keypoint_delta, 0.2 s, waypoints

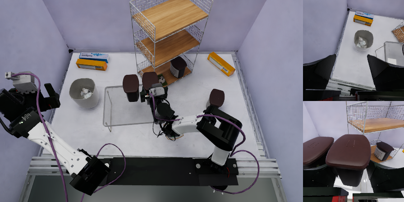R -16 737 497, -23 -14 96, 97 -1 23, 74. L -444 626 379, -15 42 90, 99 0 16, 89. Camera 940, -1 87 49, 100 2 0

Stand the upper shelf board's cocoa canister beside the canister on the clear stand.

R501516499537499509457500491 L501499501503499501494500498
